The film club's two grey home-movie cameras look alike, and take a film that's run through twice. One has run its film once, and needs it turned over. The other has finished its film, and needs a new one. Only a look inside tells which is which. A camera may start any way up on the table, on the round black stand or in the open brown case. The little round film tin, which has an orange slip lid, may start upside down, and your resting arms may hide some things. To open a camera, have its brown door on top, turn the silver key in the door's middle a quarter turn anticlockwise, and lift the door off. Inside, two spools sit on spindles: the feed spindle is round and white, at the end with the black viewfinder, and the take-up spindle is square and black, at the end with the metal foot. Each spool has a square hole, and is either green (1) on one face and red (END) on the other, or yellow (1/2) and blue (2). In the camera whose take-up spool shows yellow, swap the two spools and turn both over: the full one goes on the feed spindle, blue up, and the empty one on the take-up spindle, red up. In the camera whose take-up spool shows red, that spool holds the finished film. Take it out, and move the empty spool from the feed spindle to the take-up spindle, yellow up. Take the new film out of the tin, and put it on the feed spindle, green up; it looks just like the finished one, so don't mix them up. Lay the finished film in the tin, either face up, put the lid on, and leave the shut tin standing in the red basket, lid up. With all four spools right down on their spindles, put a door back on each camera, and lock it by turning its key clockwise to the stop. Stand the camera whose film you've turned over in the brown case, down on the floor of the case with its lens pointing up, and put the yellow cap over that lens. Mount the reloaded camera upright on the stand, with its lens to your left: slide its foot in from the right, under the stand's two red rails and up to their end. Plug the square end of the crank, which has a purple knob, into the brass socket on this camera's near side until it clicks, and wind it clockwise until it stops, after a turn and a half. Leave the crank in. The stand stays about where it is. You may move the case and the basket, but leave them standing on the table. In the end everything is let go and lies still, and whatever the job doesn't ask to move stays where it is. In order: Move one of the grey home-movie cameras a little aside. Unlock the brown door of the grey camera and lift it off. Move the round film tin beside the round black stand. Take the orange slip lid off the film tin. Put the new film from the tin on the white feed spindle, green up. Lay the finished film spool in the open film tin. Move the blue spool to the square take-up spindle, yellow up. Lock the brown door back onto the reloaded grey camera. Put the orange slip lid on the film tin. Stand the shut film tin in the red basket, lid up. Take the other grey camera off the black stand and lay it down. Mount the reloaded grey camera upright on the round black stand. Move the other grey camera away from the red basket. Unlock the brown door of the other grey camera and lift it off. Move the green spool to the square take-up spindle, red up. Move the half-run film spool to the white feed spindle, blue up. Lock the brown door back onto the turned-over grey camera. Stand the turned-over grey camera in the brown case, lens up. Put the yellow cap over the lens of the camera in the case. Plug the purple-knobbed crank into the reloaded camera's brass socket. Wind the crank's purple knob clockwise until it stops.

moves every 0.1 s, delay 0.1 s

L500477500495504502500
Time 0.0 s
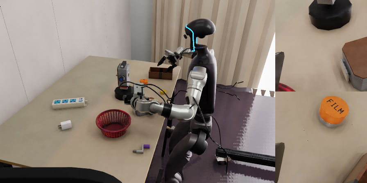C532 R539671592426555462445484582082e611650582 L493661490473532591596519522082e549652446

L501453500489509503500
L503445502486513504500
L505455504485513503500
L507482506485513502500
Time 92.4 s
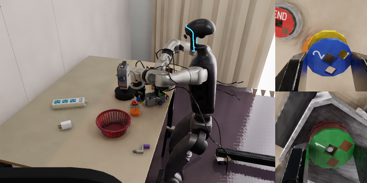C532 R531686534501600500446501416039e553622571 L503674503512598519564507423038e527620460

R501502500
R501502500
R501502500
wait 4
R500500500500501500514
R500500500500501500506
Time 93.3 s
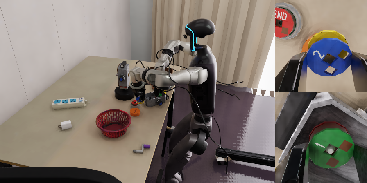C532 R531686534502600500446501416040e553623571 L503674503512598519564507423038e527620460

R500500500500500500505
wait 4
R501496500
R500493500
R499479501498501501500 L504499515505501496490
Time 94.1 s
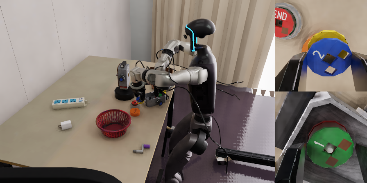C532 R531686534501600500446501416046e554622571 L503674503512598519564507423038e526620461

R498467502496501501500 L509497530510502492490
R500466501495501501500 L510497534511503490490
R500464501492501500500 L511496531512502490490
R500461502490501501500 L511496529512501490490
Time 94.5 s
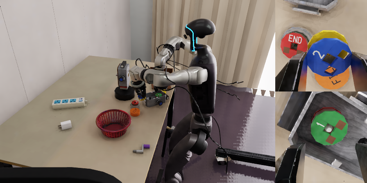C532 R530676536500600496444496417046e557617574 L506673513522593529562510422038e524622465

R499456504487501502500 L513496530512501490490
R499469501491500501500 L509497522509501493490
R499469502489500501500 L510496522510500493490
R498464504486502502500 L512494524512500491490
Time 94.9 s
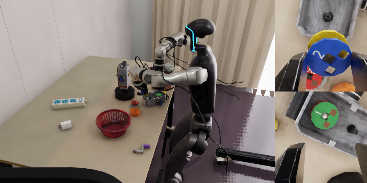C532 R530665537499599484443487419046e563613579 L510672521530587539562512423038e523624468

R497461506484503503500 L514494527513501490490
R497460505482502503500 L515491528514500488490
R497458506480502503500 L517489531516499487490
R498468505484502503500 L513491523513499490490
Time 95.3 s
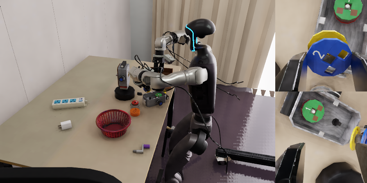C532 R529652541495594466440470426046e568612583 L515670530542575551564515425038e522627470

R498471505482502503500 L513489522514498490490
R498470507480502503500e513497506 L514486524516497488490
R496468511476504504500e514500506 L517483528518496484490
R496472510475503504500 L516480526519496484490
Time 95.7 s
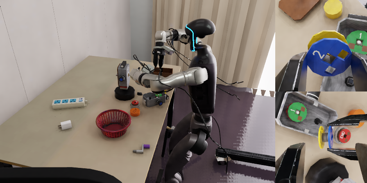C532 R528643544491584447439453436046e573612585 L519667538549559564570518431038e522632471

R496478511474503504500 L514479523519495484490e502520500
R496480511474503505500 L512479520519494484490e504520498
R496485512474504505500 L510477518519493484490
R496489512474504505500 L508476515518492485490
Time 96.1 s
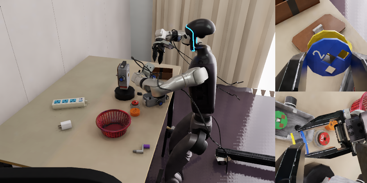C532 R527639548486566426437436455046e576617587 L523661545552535578579517441038e523638470

R495497512474505506500 L507477512518492485490
R495502513475505507500 L507478509518492484490
R495509511478504507500 L504481505516493486490
R495509509481503506500 L503484503514494488490
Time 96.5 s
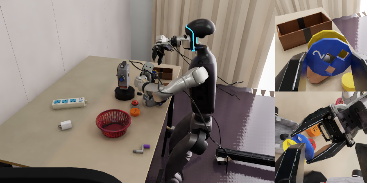C532 R527643552480542411438425478046e576625588 L524655548546510588587512453038e525643469

R496508508485503506500 L502486502511495491490
R497507508489503505500 L503489501509496493490
R498502506493502504500 L503492500506498496490
R498498504496501503500 L501492497507496492490
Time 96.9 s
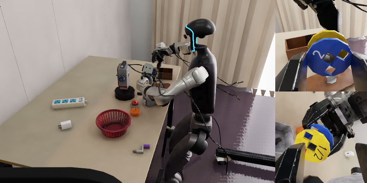C532 R526647553477529407440421490046e575631588 L524653548542499591591509458038e527646467

R498495503 L500491495509494489490
R499496502 L500491495510494490490
R499496501 L500491495510494492490
R499496501 L500492494509494492490
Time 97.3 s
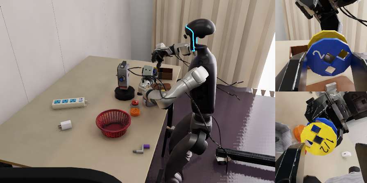C532 R526647554477527407441420491046e575632587 L523651546533486593594502467038e529649465

R499497501 L501493493509494491490
R499498501 L500493493508495492490
L502494496505498495490
L502496498503500498490
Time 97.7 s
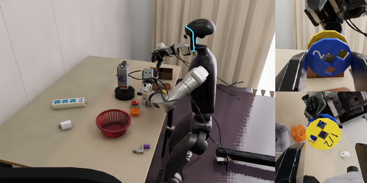C532 R525646554476526407441419492046e575632588 L522650544526477594596496473038e531651463

L503497499
L503498500
L503499500
L503499500
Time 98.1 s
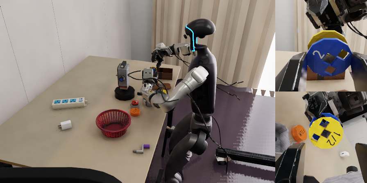C532 R525646554476526407441419493046e575632588 L522649544525475594596496473038e531651462

L503499500
L503499500
hold
hold
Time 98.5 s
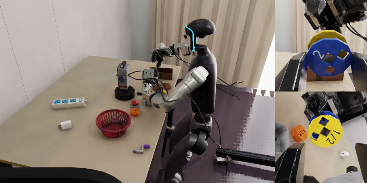C532 R525646554476526407442419493046e575632588 L523649544525474593596496473038e532651462

hold
hold
R499502496500501500510
R498503491500501501510
R499508488501501501506
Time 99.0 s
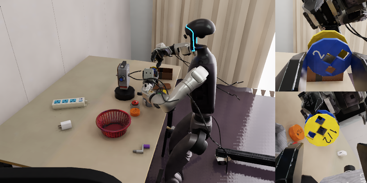C532 R525646553474525407442418495054e575632588 L523649544525474593596496473038e532651462

R498509486501500501500
R498508488
R498507489
R499505492
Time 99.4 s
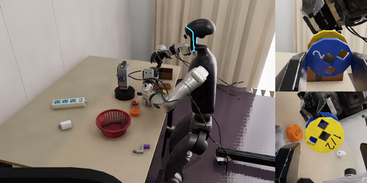C532 R524647549472525407444417495054e575632588 L523649544525474593596496473038e532651462

R499505492
R499504491e501507499
R499505490e501508499
R498503490
